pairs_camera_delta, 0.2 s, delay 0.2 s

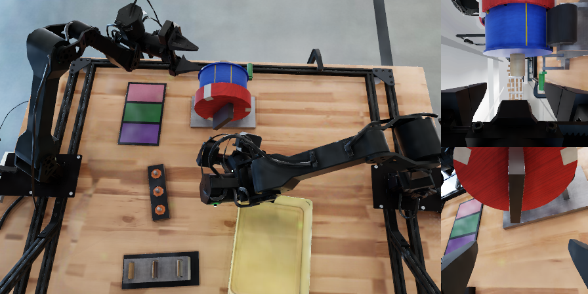R 15 -6 793, -29 -51 81, 89 17 43, 80. L -69 -242 883, 93 33 -15, 2 35 93, 80. Camera 863, -1 -37 -93

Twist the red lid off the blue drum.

R: position x=+0 y=+0 z=+0 rotation rx=+0.0 ry=-0.1 rz=+0.0 | L: position x=+17 y=+6 z=-3 rotation rx=-0.2 ry=-0.3 rz=-0.2 grip=-30
